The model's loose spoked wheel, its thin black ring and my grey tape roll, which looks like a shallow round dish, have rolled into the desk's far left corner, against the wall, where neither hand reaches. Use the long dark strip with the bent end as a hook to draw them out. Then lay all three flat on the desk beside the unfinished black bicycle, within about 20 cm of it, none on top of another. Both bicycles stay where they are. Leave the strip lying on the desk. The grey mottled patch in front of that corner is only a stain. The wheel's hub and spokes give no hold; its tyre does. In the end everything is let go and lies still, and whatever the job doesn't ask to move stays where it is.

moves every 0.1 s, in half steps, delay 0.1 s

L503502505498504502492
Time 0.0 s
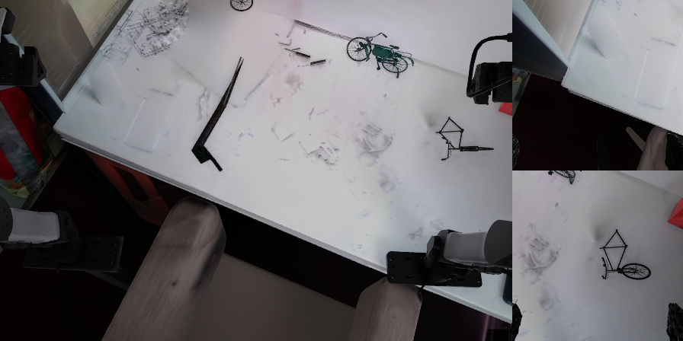C567 R609667363502588547600500497094 L388666375504589545600498495094

L506502509499510504492
L515506523496524509495
L526508535495536513500
L540512553494556520500
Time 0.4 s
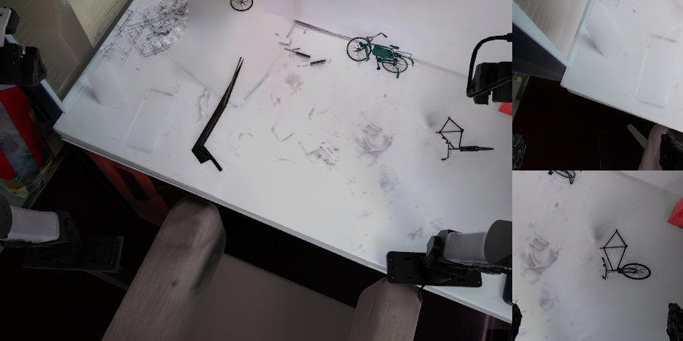C567 R609667363502588547600500497094 L389668377505590543600499490087

L550512561497570523500
L568520571496588528500
L582528579496602531500
L599540581497614533500
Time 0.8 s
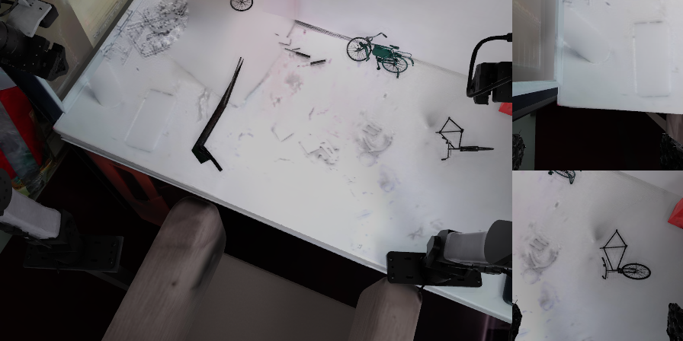C567 R609667363502588547600500497094 L398673386509593535590507457087

L606550578497620535500
L617556569497622533500
L622560564499626533500
L629570550498626529500
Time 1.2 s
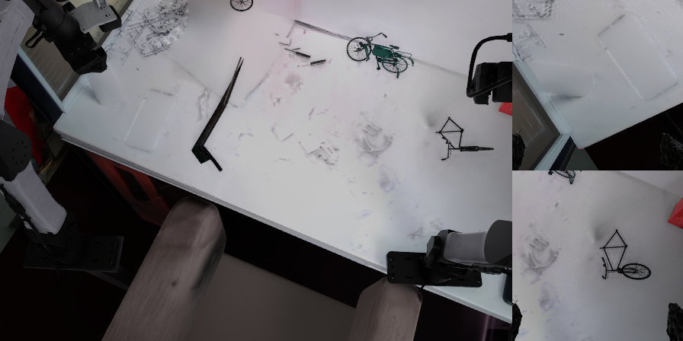C567 R609667363502588547600500497094 L416683399512597523549514414087

L633580537498628529500
L637588520496628528500
L641594511495630526500
L640600497495628524500
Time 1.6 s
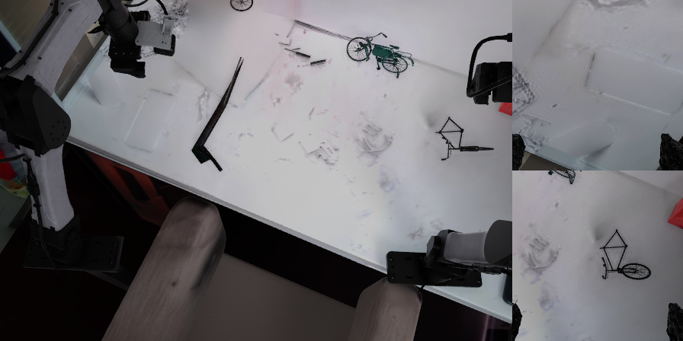C567 R609667363502588547600500497094 L439698405509599512487513402087

L636604486494626522500
L617598473492616518500
L604590470493606516500
L579572469493588514500
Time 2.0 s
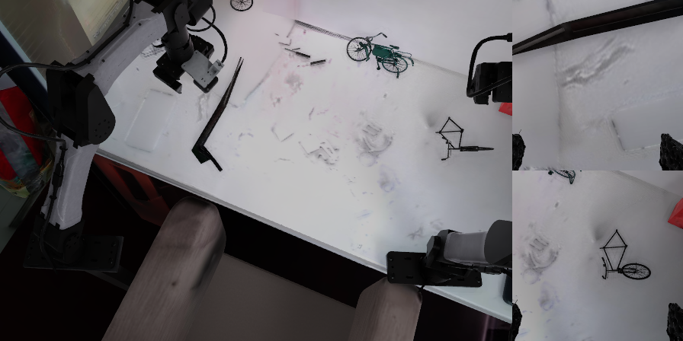C567 R609667363502588547600500497094 L462715403504600504432506427087

L563560470494574511500
L540542475494554509500
L522532479493540508500
L507518486495524505500
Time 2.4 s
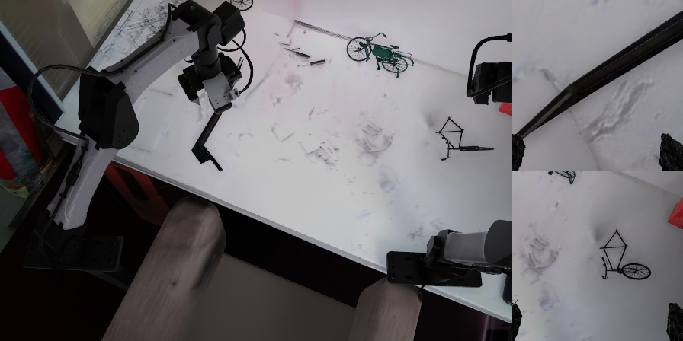C567 R609667363502588547600500497094 L472724399501600501411502454087

L500510490495516505500
L498508492495510505500
L498508490495508505500
L496510489495506505500
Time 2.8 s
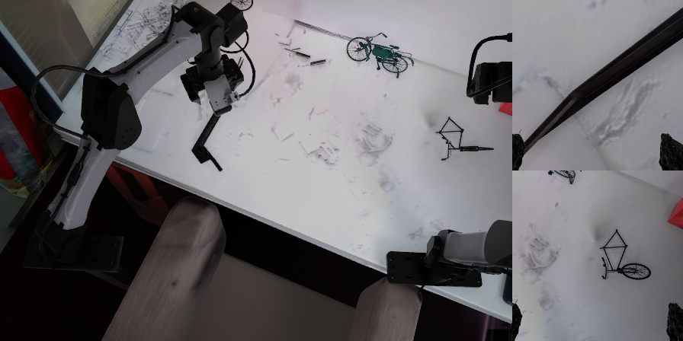C567 R609667363502588547600500497094 L473725399501600502409502459087

L495512487493506506500
L495512487493506506500
L495510487493504506500
L493504487495502505500
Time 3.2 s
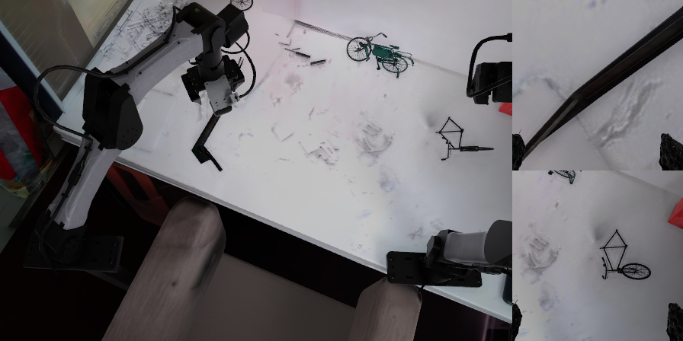C567 R609667363502588547600500497094 L474726399500600501408501461087

L494496489
L494494493
L495494495
L498494498
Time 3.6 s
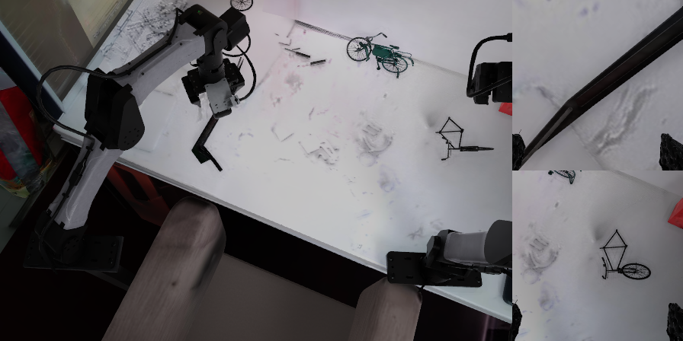C567 R609667363502588547600500497094 L473727398499600499408499462087

L498494500
L500494500
L500494502
L500494502
L500494502
L500494502
L500494502
L500494502
L500494502
L509506506505500495500
L517518511509502492500
L517542503507502492500
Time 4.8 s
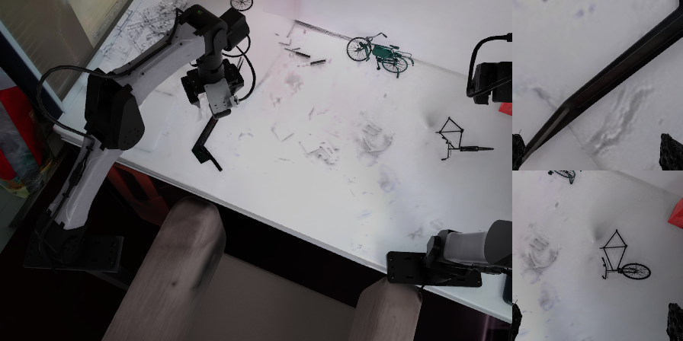C567 R609667363502588547600500497094 L473727398498600499408498462087

L520554498509504492500
L520550498509504492500
L521538502509502492500
L521524510510502490500
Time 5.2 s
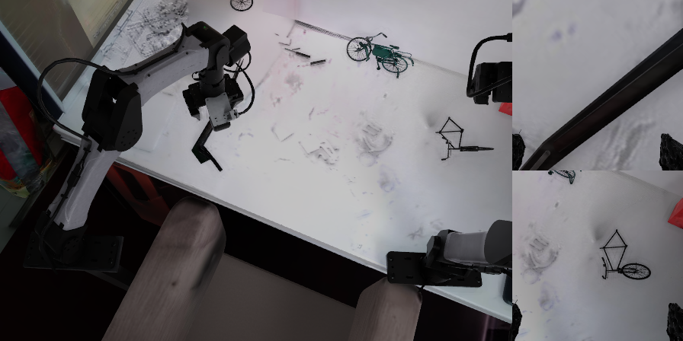C567 R609667363502588547600500497094 L472737394495600496407494463087

L515518513510500492500
L510518508507500492500
L508514509507500494500
L508508507505500495500
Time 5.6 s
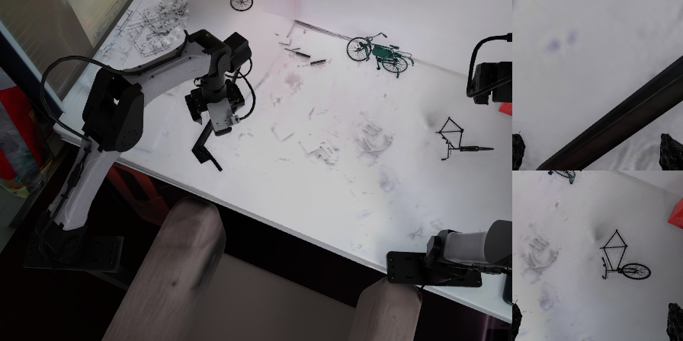C567 R609667363502588547600500497094 L473741394496600497407495464087

L508508507505500495500
L508506507505500495500
L507506505505500495500
L505506505
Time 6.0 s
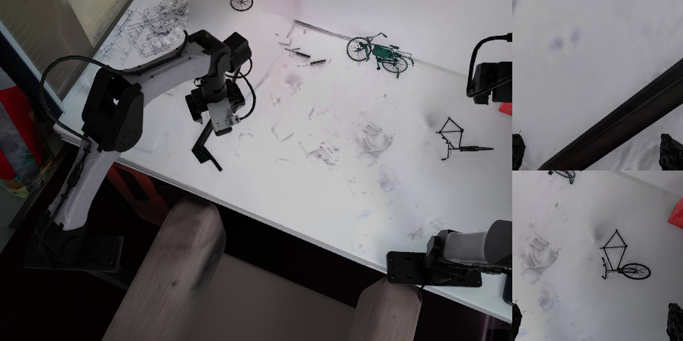C567 R609667363502588547600500497094 L473742394497600498407496464087

L505506505
L505506505
L505506505
L502504502
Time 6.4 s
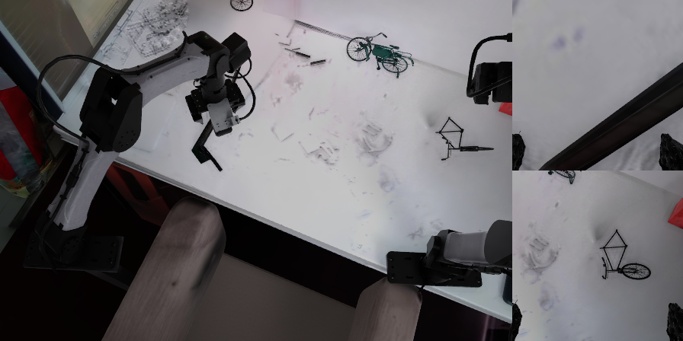C567 R609667363502588547600500497094 L473742394498600499407498464087

L502504500
L500504498
L500504498
L500504498
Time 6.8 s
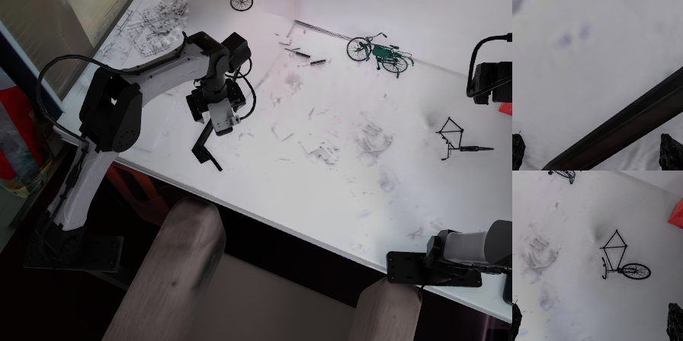C567 R609667363502588547600500497094 L474742395499600500407499464087

L500504498
L500504498
L500504498
L500504498
hold
L500504498
L500498498498500500479
L500492498498500502479
L500492498498500502475
L498492498498500502485
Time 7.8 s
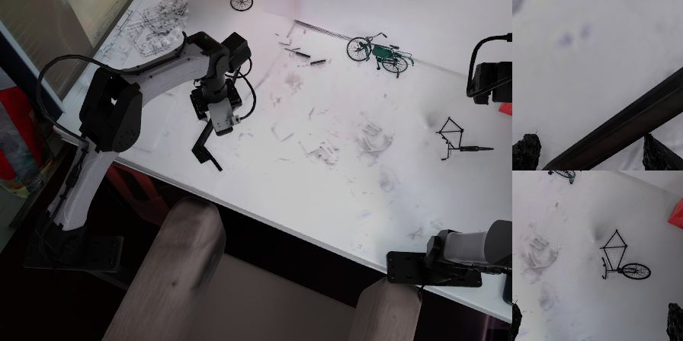C567 R609667363502588547600500497094 L474742395499600500407499464064

L498492498498500500492
L498492498
L498492498
L498492498
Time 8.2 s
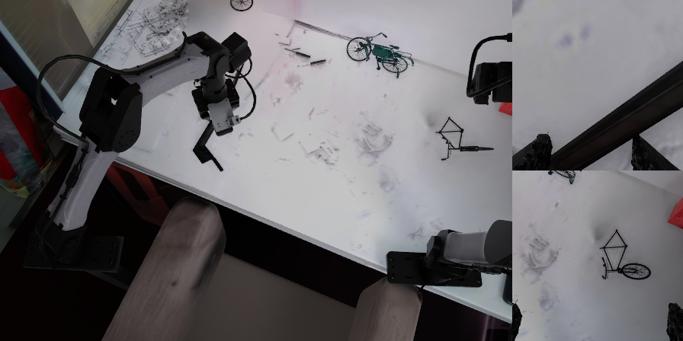C567 R609667363502588547600500497094 L474742395499600500407499464053

L498492498498496500489
L498492500498492500489
L497492503498480500483
L495496505498470500489
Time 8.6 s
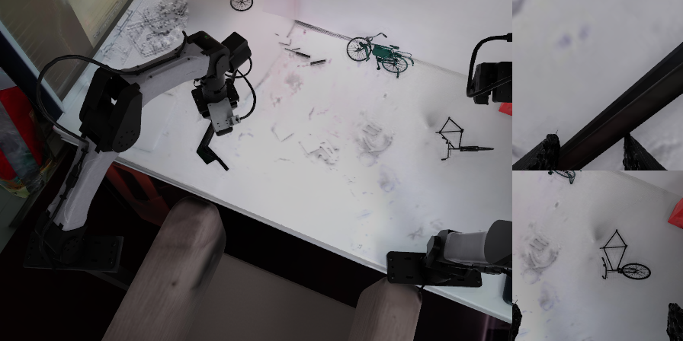C567 R609667363502588547600500497094 L474741395499600500407499463041

L490500508498454500484
L488504511498442500490
L484504514498424500485
L479508519496410501490
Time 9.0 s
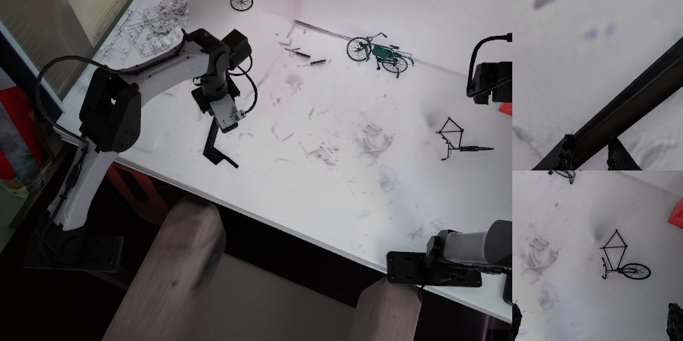C567 R609667363502588547600500497094 L474740395500600501413500451024

L474510524496400501488
L470514525495394503494
L472516524495392503500
L476518521495392503500
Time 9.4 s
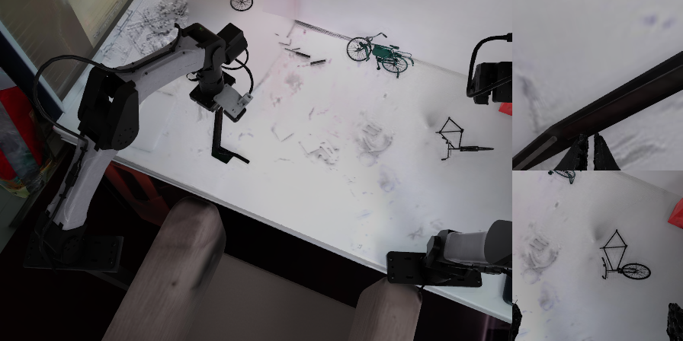C567 R609667363502588547600500497094 L472738399500600501445501417007

L476520519494390501500
L474518522496390501500
L474518524496390501500
L475516526496390501500
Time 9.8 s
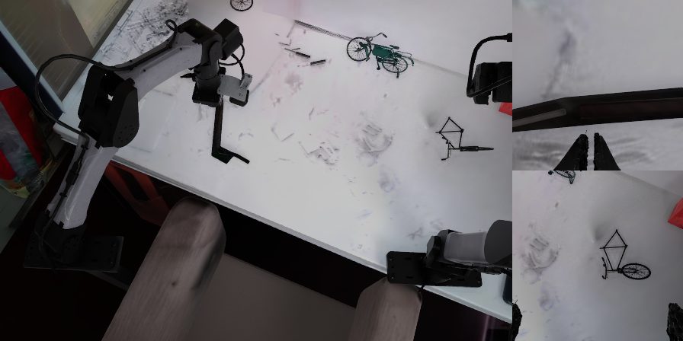C567 R609667363502588547600500497094 L470739401500600501490501400007

L477518525496392501500
L476518523496394501500
L478518521496402501500
L480518521496410501500
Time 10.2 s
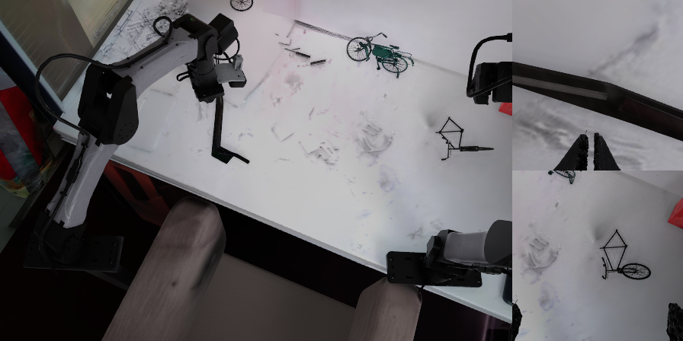C567 R609667363502588547600500497094 L468738404500600501538501407007

L483518518496424501500
L485518517496434501500
L486518513496450501500
L488518511496462501500
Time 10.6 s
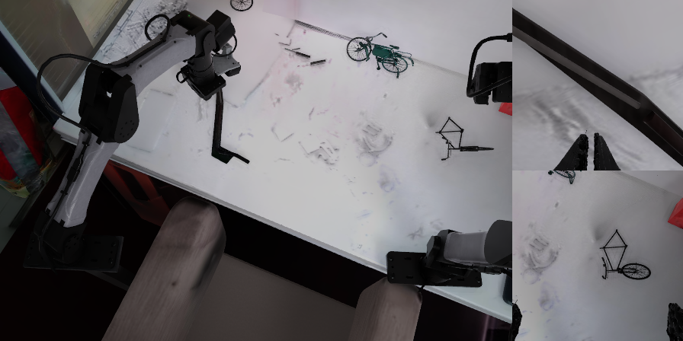C567 R609667363502588547600500497094 L467738406500600501566501425007

L490518508496474501500
L490518508498482500500
L491518508498488500500
L491518506498490500500
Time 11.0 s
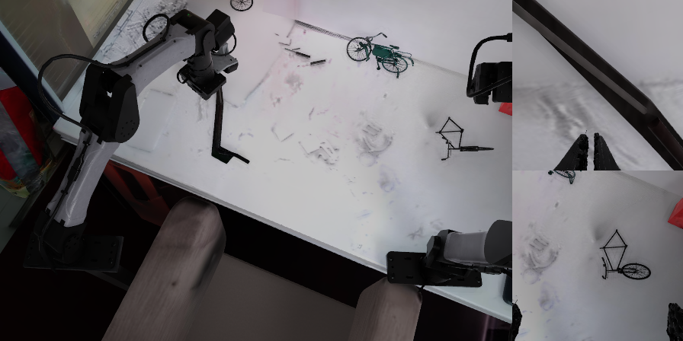C567 R609667363502588547600500497094 L466738406499600500573501432007

L491518508498492500500
L491518506498494500500
L495516505
L500508502
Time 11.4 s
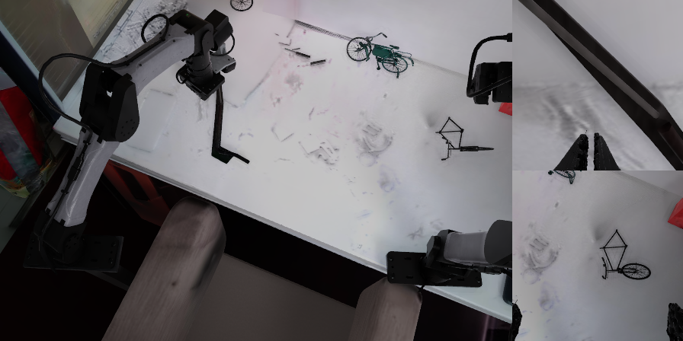C567 R609667363502588547600500497094 L465740407499600499575500434007

L504504501
L504502501
L504502501
L504502501
L504502501
hold
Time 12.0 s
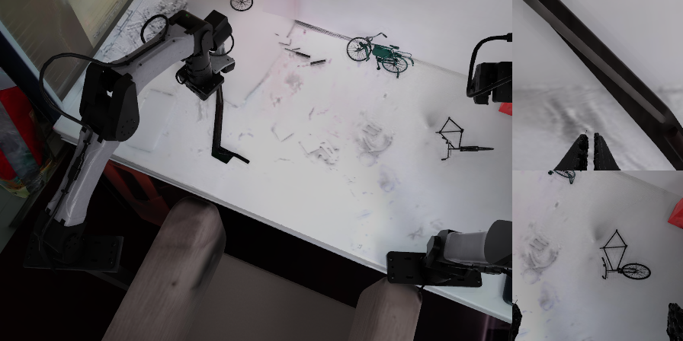C567 R609667363502588547600500497094 L465740407499600499576500435007

hold
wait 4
L501486496
L501474494
L501450484500512500540
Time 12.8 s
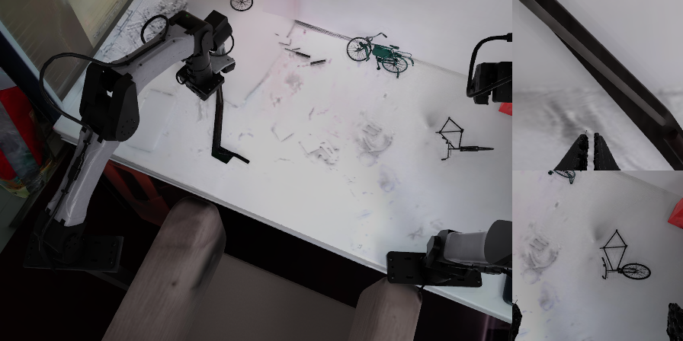C567 R609667363502588547600500497094 L465741407499600499576500435007

L501428475500524500540
L505426464500558500533
L511426457502586500512
L517428454503610497507
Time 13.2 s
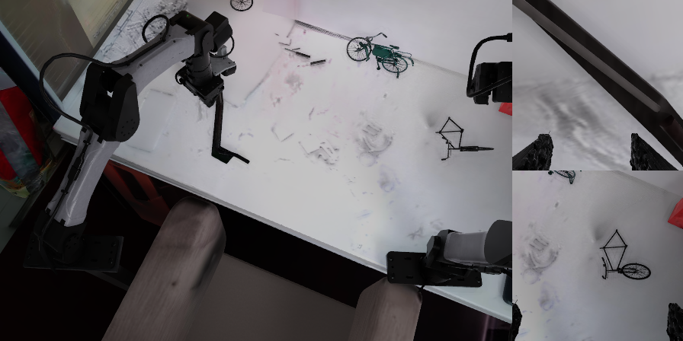C567 R609667363502588547600500497094 L465740405498600498567500426054

L518436451503622497500
L517444455503628495500
L518450461505630495500
L521452465507630492500
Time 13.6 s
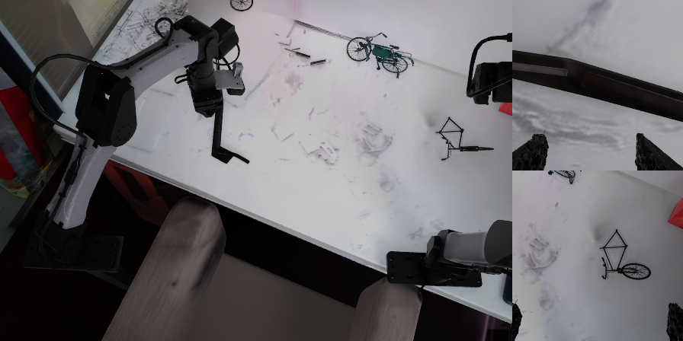C567 R609667363502588547600500497094 L467737397496600495519496402058

L526450466508632490500
L527452464508632488500
L527454464508632488500
L527456464508632488500
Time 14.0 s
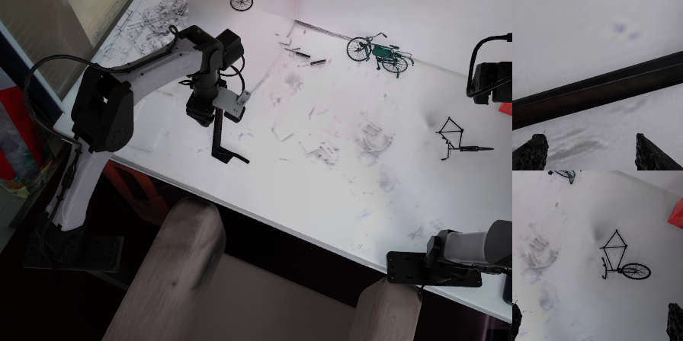C567 R609667363502588547600500497094 L468737390495600495460493409058

L527458464508632490500
L526460468508618490500
L523462473506606491500
L516478486508576490500
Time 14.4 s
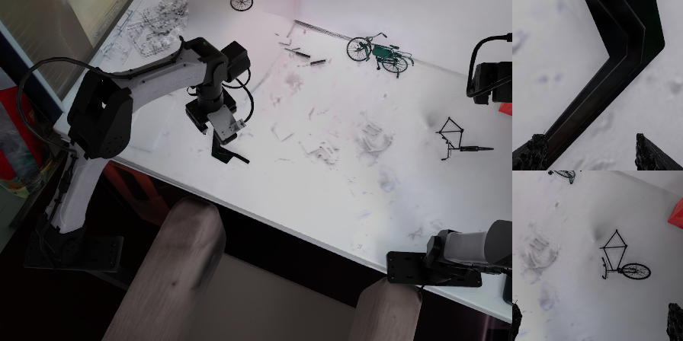C567 R609667363502588547600500497094 L471737383495600496416494446058

L511494494507550492500
L508502500507530492500
L511502506509518492500
L511502504507512492500
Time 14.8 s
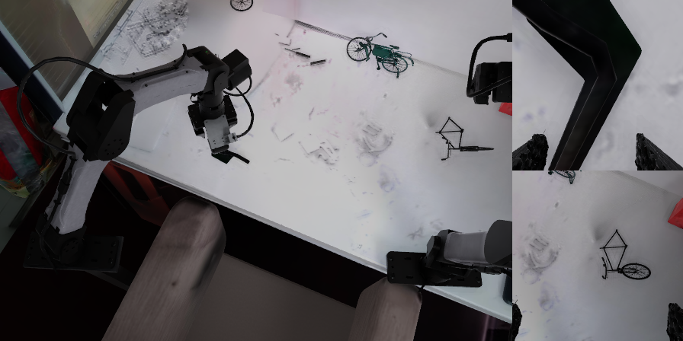C567 R609667363502588547600500497094 L472741382496600496406495467058

L509502502507508494500
L507506503505508497500
L506512501503506497500
L506512499503506497500
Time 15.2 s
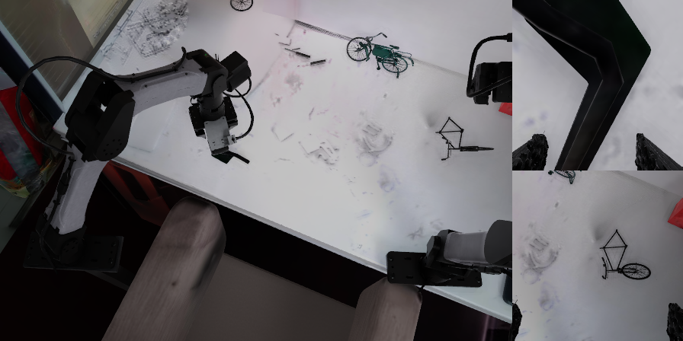C567 R609667363502588547600500497094 L472742382498600498405498469058

L503512497502506500500
L502512498
L502512498
L502510498
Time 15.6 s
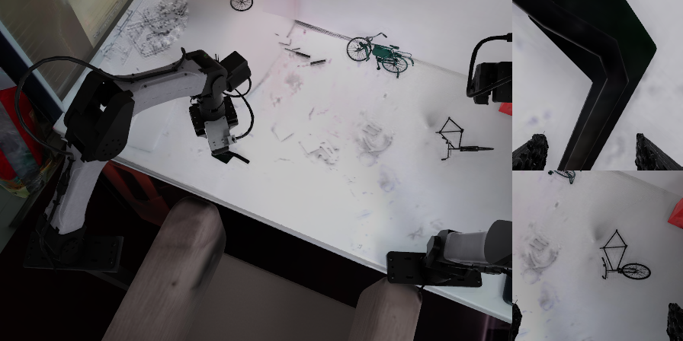C567 R609667363502588547600500497094 L473742383499600499405499469058

L501510496
L501510496
L501510496
L501510496
L501510496
L499510496
L499510496
L499510496
L499508494500504502476
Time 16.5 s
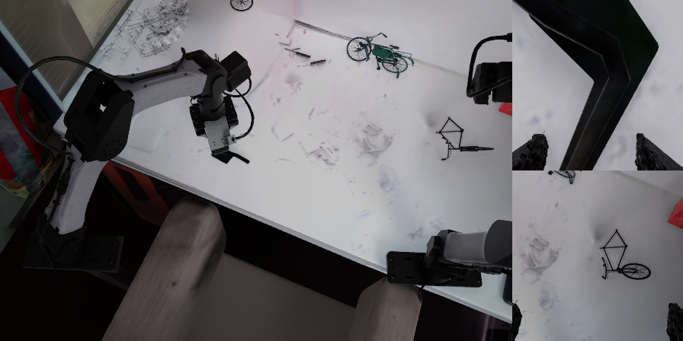C567 R609667363502588547600500497094 L473742383499600500405499470058

L499504494500502502476
L499504494498502502474
L499504494498502502487
L499504494498502502493
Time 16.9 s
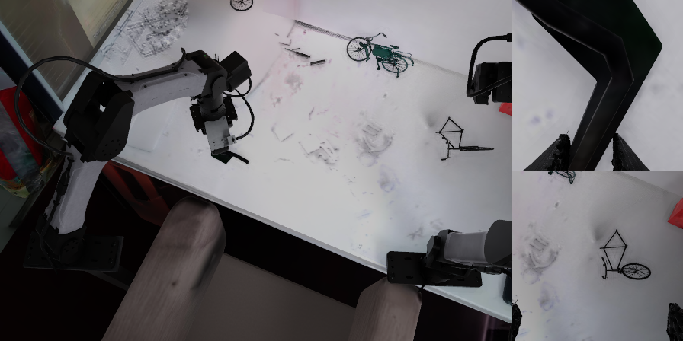C567 R609667363502588547600500497094 L473742383500600500404500470027

L499504494
L499504494
L499504494
L499504494498502502477
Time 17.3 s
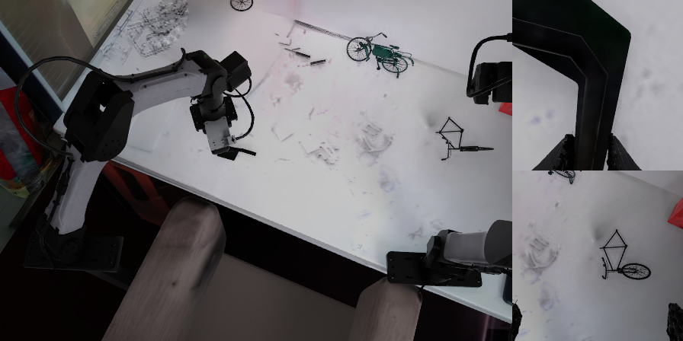C567 R609667363502588547600500497094 L473742383500600500404500471023

L499504494498502502477
L499504494498502502481
L499504494498502502481
L497504495498502502481
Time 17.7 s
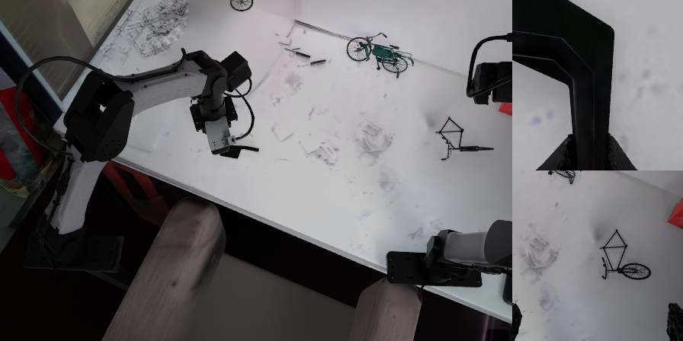C567 R609667363502588547600500497094 L473742383499600501404500471020

L497498495
L497492495
L499492494
L499492494
L497492497
L497492497
L499492494
L499492494
L497492495
L497492497
L495492497
L496492499
L496492499
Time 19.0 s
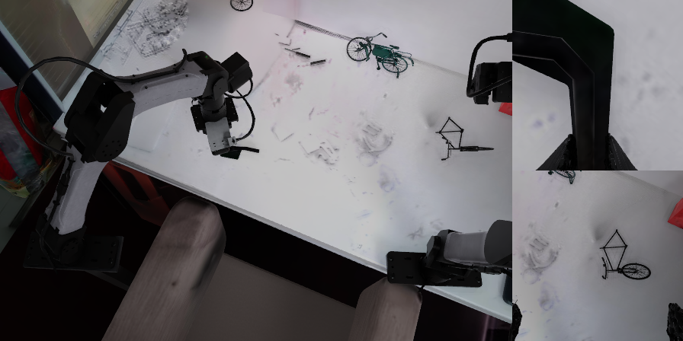C567 R609667363502588547600500497094 L473742382499600501404499472020

L498492500
L500492502
L503492505
L503494505
